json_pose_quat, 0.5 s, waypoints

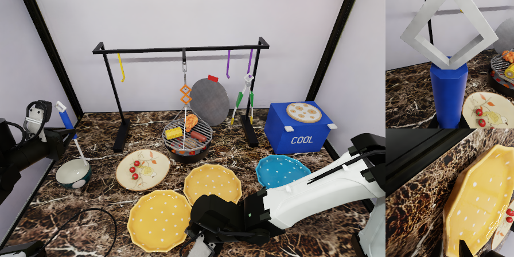R 102 24 46, 30 57 -77, 37 67 64, 18. L 309 366 250, 90 -35 -24, -36 -93 0, 18. Camera -173 13 659, 76 -1 -65, -2 -100 -2
{"right": {"position": [0.102, 0.024, 0.046], "rotation": [0.080, 0.231, 0.911, 0.332], "gripper": 0.018}, "left": {"position": [0.309, 0.366, 0.250], "rotation": [0.112, 0.775, -0.145, 0.604], "gripper": 0.018}}

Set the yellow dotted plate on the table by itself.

{"right": {"position": [0.098, 0.019, 0.049], "rotation": [0.080, 0.232, 0.912, 0.330]}, "left": {"rotation": [0.111, 0.775, -0.146, 0.605], "gripper": 0.011}}
